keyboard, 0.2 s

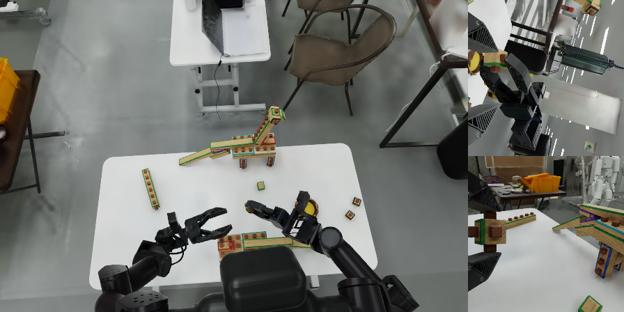R 50 1276 414, -77 44 46, 42 89 -17, 54. L -37 1243 359, 95 -8 31, 27 -30 -92, 68. Camera 1464, -1 89 45, 100 1 0

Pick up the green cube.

R> a10 r11 s11 k2 j5 x41
